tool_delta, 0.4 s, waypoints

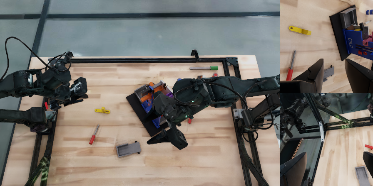R 18 665 191, -80 47 -36, -21 35 91, 72. L -232 820 367, 57 81 15, 79 -59 15, 27. Camera 1041, -1 90 43, 100 1 0

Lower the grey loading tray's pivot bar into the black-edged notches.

R412569608482468487502 L500500500500500500499
